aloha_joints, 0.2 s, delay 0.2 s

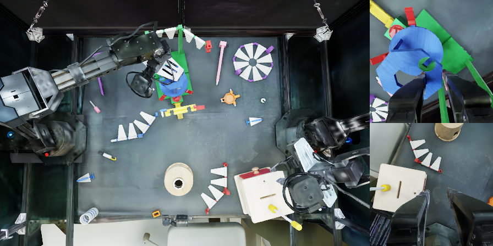R joints 26 -42 28 0 71 1, -109 -246 300, -23 48 -85, 90 44 0, 24. L joints 29 22 -11 1 79 151, 225 57 141, 1 -1 -100, 56 83 0, 21. Camera -20 6 857, 9 -2 -100, -1 -100 2
[0.498, 0.378, -0.200, 0.018, 1.376, 2.635, 0.35, 0.451, -0.730, 0.491, -0.008, 1.241, 0.022, 0.39]

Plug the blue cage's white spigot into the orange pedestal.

[0.501, 0.381, -0.200, 0.016, 1.378, 2.637, 0.55, 0.451, -0.730, 0.491, -0.008, 1.241, 0.022, 0.39]
